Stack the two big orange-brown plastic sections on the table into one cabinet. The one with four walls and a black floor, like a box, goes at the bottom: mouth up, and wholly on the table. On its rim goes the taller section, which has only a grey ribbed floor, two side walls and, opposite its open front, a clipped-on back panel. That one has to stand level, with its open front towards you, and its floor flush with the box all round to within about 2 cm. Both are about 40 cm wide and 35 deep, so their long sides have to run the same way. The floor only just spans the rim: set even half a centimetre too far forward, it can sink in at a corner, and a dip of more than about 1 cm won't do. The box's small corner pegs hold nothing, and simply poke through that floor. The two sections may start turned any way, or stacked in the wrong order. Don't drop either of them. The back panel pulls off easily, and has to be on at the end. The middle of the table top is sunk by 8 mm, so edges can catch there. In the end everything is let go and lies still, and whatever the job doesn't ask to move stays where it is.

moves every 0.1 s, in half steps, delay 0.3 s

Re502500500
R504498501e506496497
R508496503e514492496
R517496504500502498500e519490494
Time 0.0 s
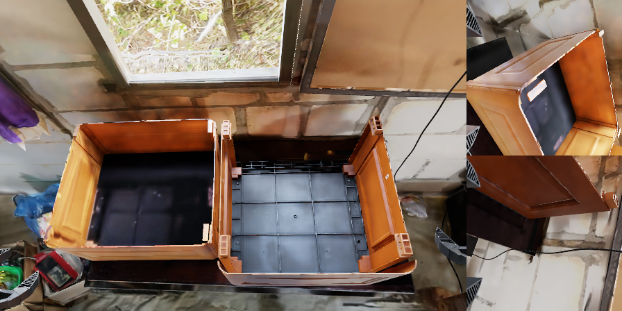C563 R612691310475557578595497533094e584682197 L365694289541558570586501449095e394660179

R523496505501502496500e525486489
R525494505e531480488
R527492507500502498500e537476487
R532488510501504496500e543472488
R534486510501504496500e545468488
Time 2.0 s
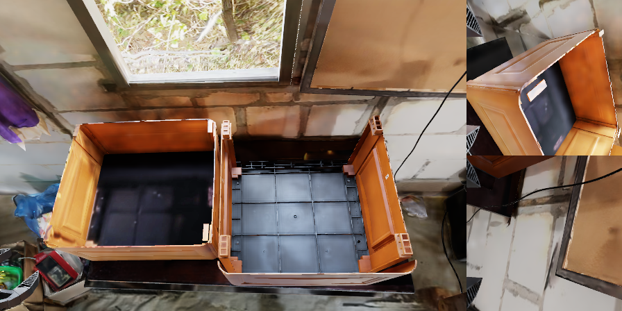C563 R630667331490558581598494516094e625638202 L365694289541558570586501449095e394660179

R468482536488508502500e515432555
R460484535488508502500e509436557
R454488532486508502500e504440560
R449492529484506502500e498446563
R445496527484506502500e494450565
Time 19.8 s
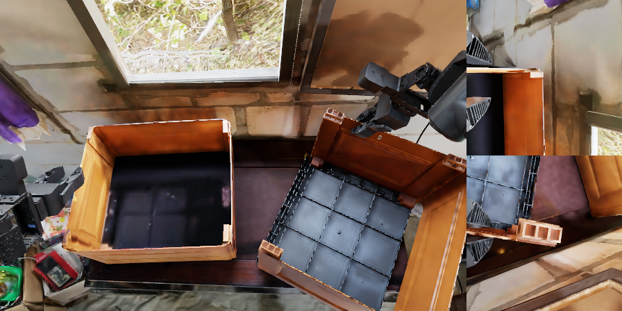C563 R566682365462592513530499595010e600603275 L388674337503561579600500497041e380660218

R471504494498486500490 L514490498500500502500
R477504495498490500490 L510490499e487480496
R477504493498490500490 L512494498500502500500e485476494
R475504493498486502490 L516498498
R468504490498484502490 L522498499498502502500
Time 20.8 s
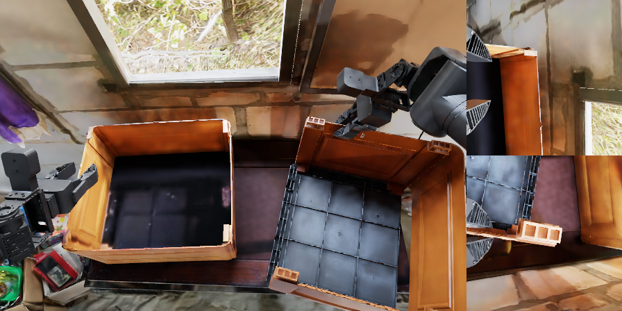C563 R552682364460592503505499600011e594604279 L400668336507562578600499491046e374651219

R468504486498484502490 L526496501500502500500e492486501
R470504486498484502490 L524500499
R470504488498486500490 L524500499500502500500
R474504489498490500490 L516498500
R476504487498488500490 L514498500500502502505
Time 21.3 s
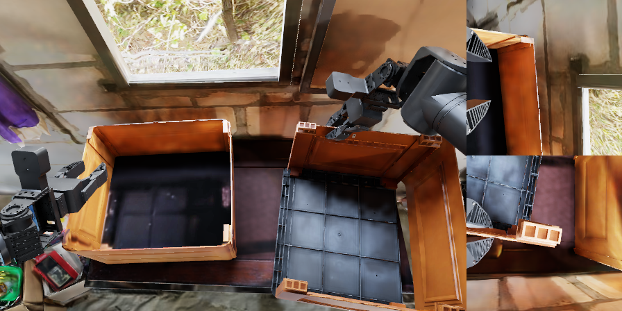C563 R548682362460592499494498600011e592604281 L407667336509562578599499489046e373649220

R474504485498486502490 L520496501500502502505
R470504484498484500490 L524496501
R470504484498484500490 L524496501500502500500
R469504482496484501490 L524496501
R478504487496490502490 L516496502500502502500
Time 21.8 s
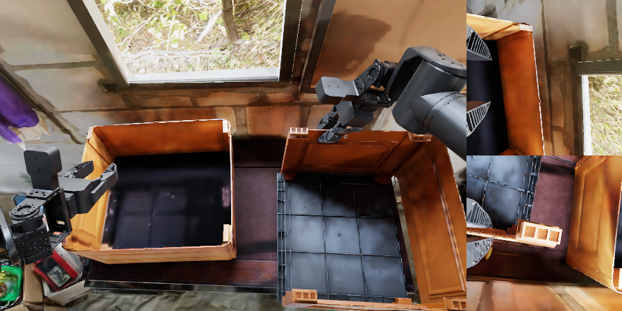C563 R542682360460592495484498599011e589604282 L413666336511562578599500486050e373648221

R478504487498490502490 L516498500
R476504483498486500490 L520496501500502500500
R469504478498484500490 L524496501
R471504477498484500490 L524496501500502502500
R473504479498484500490 L526496501500504502500
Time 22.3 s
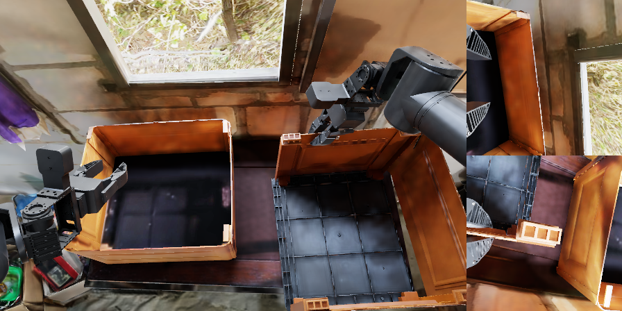C563 R537682357461592491473498596011e587605284 L420665336514562577599499483051e371645224

R478504483496488501490 L516498502
R480506482496488501490 L514498502
R479506478498486500490 L520496501500500500500
R475504475498484500490 L526494501502502500500
R472504473498484500490 L524496501502504500500
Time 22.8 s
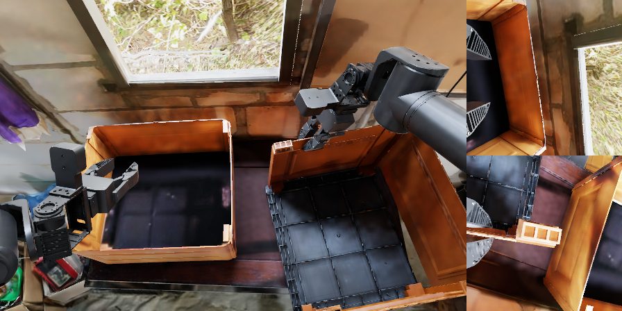C563 R532682354463592486462499593011e584605285 L426664335515562577598500481051e370642226

R472504473498484500490 L524496501e491468511
R479504480496488501490 L516496502e491468509
R481504478496488501490 L514500500498502502505
R481504474498486500490 L516500500498502502505
R476504471498482500490 L518496502
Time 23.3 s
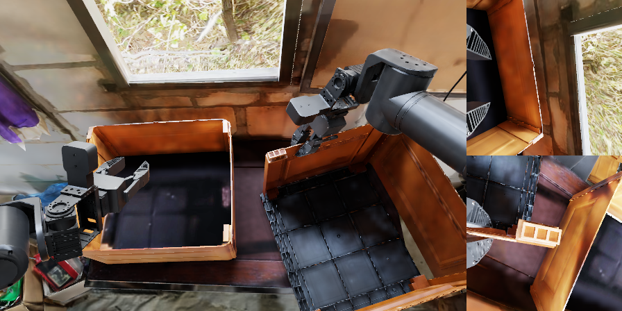C563 R526682350465592482451499587011e583605285 L433663335518561577598499478051e369637229

R474504471496482501490 L520496501502502502500
R476506473496484501490 L518496502
R480506472498484500490 L508498503
R480506468498484500490
R480506466498482500490 L494500503
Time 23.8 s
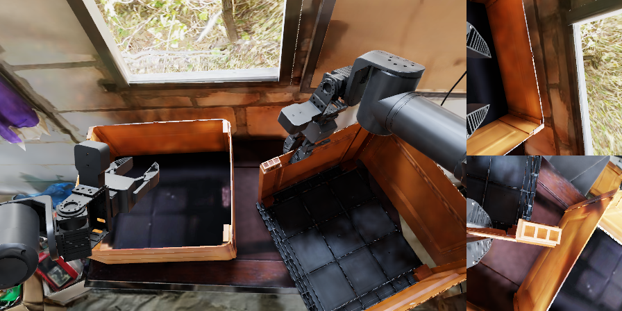C563 R522682345467592477441499581011e581605286 L438662335519561577597500476055e368630231

R480506466498482498490 L494498503
R480506468498484498490 L494500503
R482506468496482499490 L496500502
R484506468496482501490 L496500502
R484504468498484500490 L494500503
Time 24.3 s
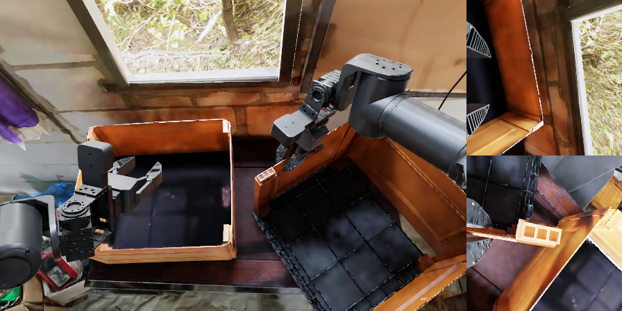C563 R518682340470592474431498573011e580604286 L439662335519561577597500475055e368629232

R484504466498484500490 L494500503
R486504466498484500490 L494500503
R488506467498484498490 L494500503
R486506468498482498490 L496500502
R488504467498482498490 L496500502
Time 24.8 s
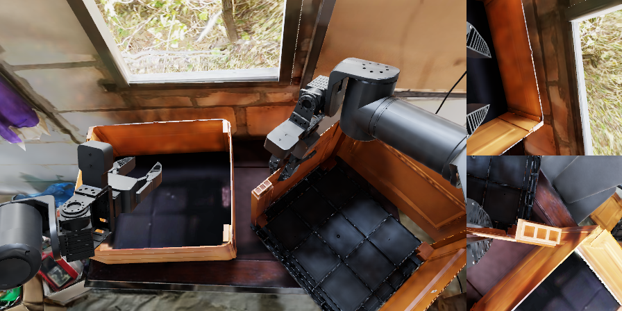C563 R514682333474592470421498562011e578604287 L439662335519561576597500475055e368629232

R490504469496484501490 L494500503
R490506471496486499490 L495500505
R491506477498490498490 L495500505
R493504477498490500490 L494500503
R495504476498488500490 L494498503
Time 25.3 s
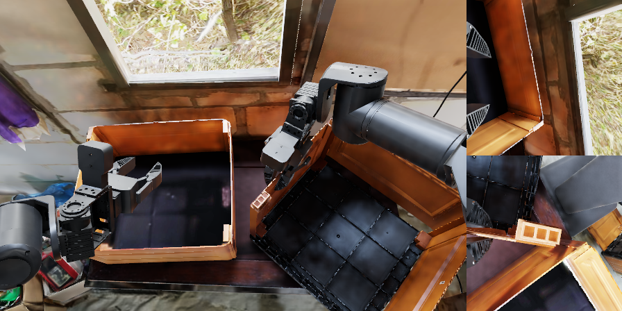C563 R511682327479592466414499551011e577603287 L439662335519561576597500475055e368629232

R495504476498490500490 L494500503
R493504479498490498490 L495500505
R495506480498490498490 L494500503
R496506482496492499490e500512502 L494500503
R498504482496494501490e502512502 L495500505
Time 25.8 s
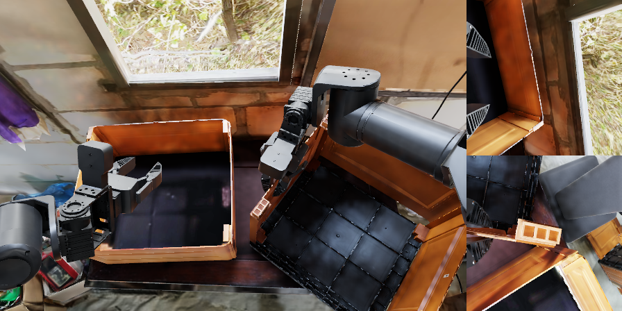C563 R510682323481592465410499544011e576603287 L439662335519561576597500475055e368629232

R496504482498494500490 L497500504
R496504482498492500490 L495498505
R496504482498492498490 L494498503
R498506482498492498490 L494500503
R498504482498492500490 L494502503
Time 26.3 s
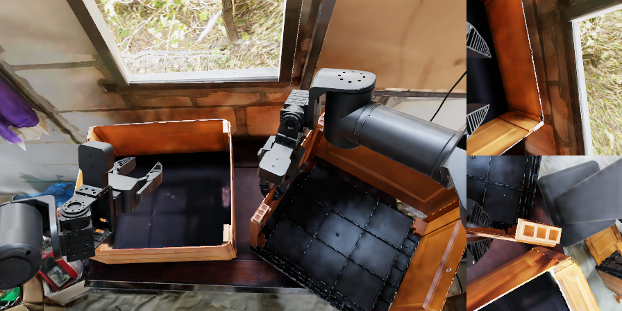C563 R509682321483592464408499539011e576603287 L439662335519561576597500475055e367629232

R498504482498492500490 L494502503
R498504482498492498490 L494500503
R498504482498492498490 L494500503
R498504482498494498490 L494500503
R498504488498496498526 L496500502
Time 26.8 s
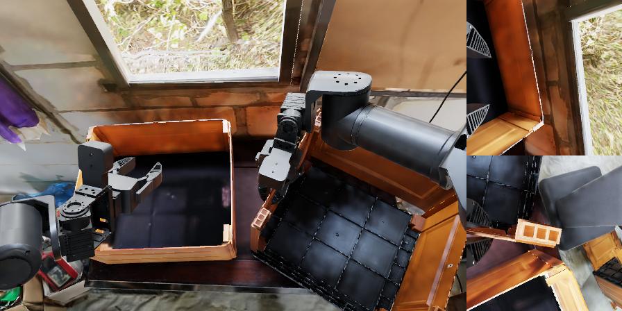C563 R509682319485592463406499535011e576603287 L439662335519561576597500475055e367629232

R499504492496498501526e502512502 L497500504
R499504494496500501523e502512502 L495500505
R499504496498502500510 L494500503
R499502496 L494500503
R498502496 L494500503
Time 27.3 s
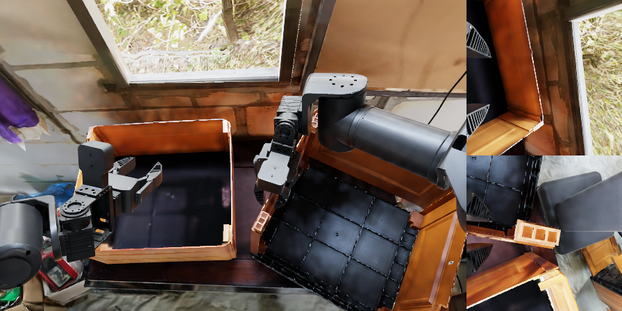C563 R508682317487592462405499532029e575603288 L439662335519561576597500475055e367629232

L494500503
L494500503
L494500503
L494500503
L496500502
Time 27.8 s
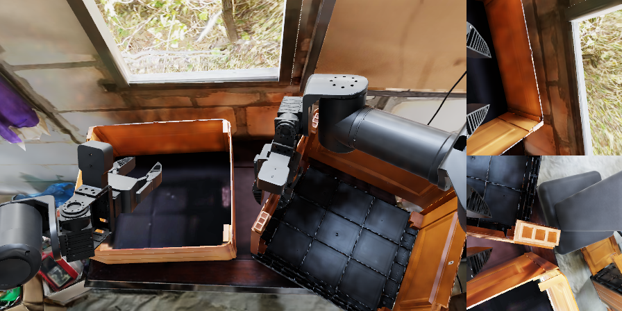C563 R508683317487592462405499532035e576604288 L439662335519561576597500475055e367629232

L497500504
L495500505
L494500503
L494500503
L494500503
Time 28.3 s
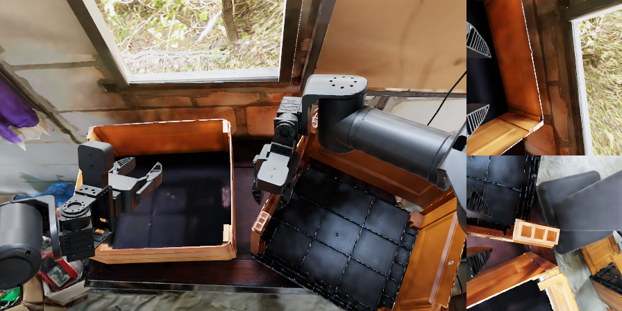C563 R508683317487592462405499532035e576604288 L439662335519561576597500475055e367629232

L494500503
L494500503
L494500503
L496500502
L496502502
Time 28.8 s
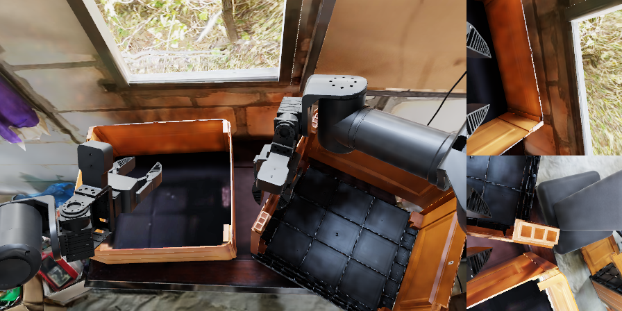C563 R508683316487591462405499532035e576604288 L439662335519561577597500475055e367629232

L495500505
L495500505
L495498505
L495498505
L495498505
